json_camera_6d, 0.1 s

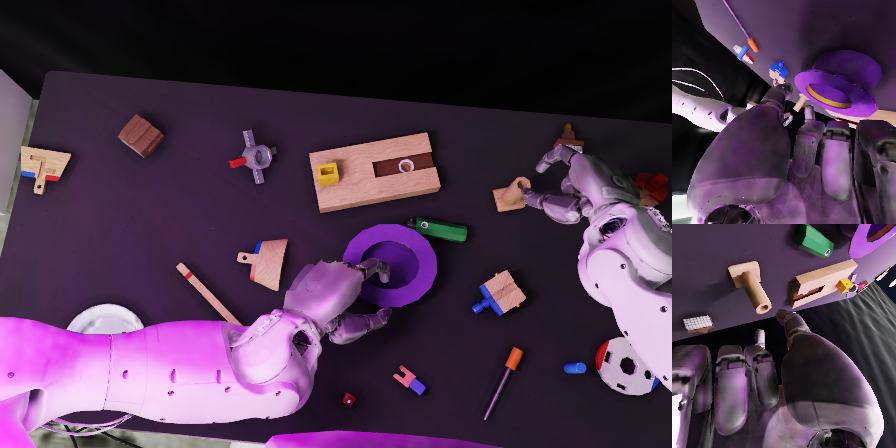R 306 -65 889, -41 -4 91, -57 79 -22, 34, tips -48 -74 199, -45 -117 200, -24 -78 97, -4 -79 90, 16 -86 80. L 70 106 859, 65 16 74, -5 -97 26, 37, tips -46 77 196, -45 123 196, -24 82 99, -5 83 92, 16 87 82. Camera 953, 0 -26 -97
{"right": {"position": [0.306, -0.065, 0.889], "rotation": [0.711, 0.610, 0.349, -0.572, 0.791, -0.218], "gripper": 0.034, "thumb": [-0.048, -0.074, 0.199], "index": [-0.045, -0.117, 0.200], "middle": [-0.024, -0.078, 0.097], "ring": [-0.004, -0.079, 0.090], "little": [0.016, -0.086, 0.080]}, "left": {"position": [0.070, 0.106, 0.859], "rotation": [-0.758, 0.204, 0.619, -0.051, -0.965, 0.256], "gripper": 0.037, "thumb": [-0.046, 0.077, 0.196], "index": [-0.045, 0.123, 0.196], "middle": [-0.024, 0.082, 0.099], "ring": [-0.005, 0.083, 0.092], "little": [0.016, 0.087, 0.082]}}

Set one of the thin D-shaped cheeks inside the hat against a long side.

{"right": {"position": [0.306, -0.065, 0.889], "rotation": [0.712, 0.610, 0.348, -0.571, 0.791, -0.219], "gripper": 0.037, "thumb": [-0.048, -0.075, 0.199], "index": [-0.045, -0.116, 0.199], "middle": [-0.024, -0.078, 0.097], "ring": [-0.004, -0.079, 0.090], "little": [0.016, -0.086, 0.080]}, "left": {"position": [0.070, 0.105, 0.859], "rotation": [-0.759, 0.205, 0.618, -0.051, -0.965, 0.257], "gripper": 0.039, "thumb": [-0.046, 0.077, 0.196], "index": [-0.044, 0.122, 0.196], "middle": [-0.024, 0.082, 0.099], "ring": [-0.005, 0.083, 0.092], "little": [0.016, 0.087, 0.082]}}
